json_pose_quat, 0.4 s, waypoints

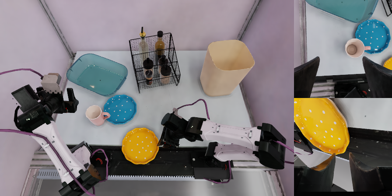R 60 -58 80, 14 46 -88, -21 -85 -48, 26. L 186 354 290, 81 -7 -58, -8 -100 1, 86. Camera -198 -23 943, 52 4 -86, 1 -100 -4
{"right": {"position": [0.060, -0.058, 0.080], "rotation": [0.243, -0.962, 0.119, -0.042], "gripper": 0.026}, "left": {"position": [0.186, 0.354, 0.290], "rotation": [0.020, 0.888, -0.032, 0.459], "gripper": 0.086}}

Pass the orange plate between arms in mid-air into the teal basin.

{"right": {"position": [0.054, -0.057, 0.069], "rotation": [0.233, -0.966, 0.115, -0.023]}, "left": {"rotation": [0.021, 0.888, -0.033, 0.459]}}
